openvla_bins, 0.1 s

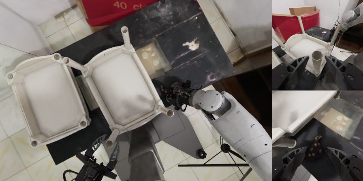R 183 11 724, -44 -16 88, 43 -90 5, 61. L -95 189 514, 42 -68 61, 86 51 -2, 47. Camera 767, 0 -4 -100

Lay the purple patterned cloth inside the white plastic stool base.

125 127 135 128 128 129 194 125 133 124 128 128 128 156
